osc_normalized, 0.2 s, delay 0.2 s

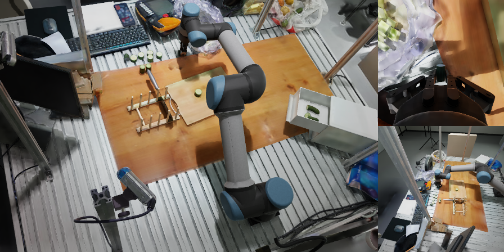R 860 42 20, -1 1 -100, -94 35 1, 22. Camera -106 603 1348, 36 -29 -88, -35 -92 16

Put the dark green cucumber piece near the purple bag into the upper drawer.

[-0.001, 0.000, 0.065, 0.000, 0.000, 0.000, 0.60]
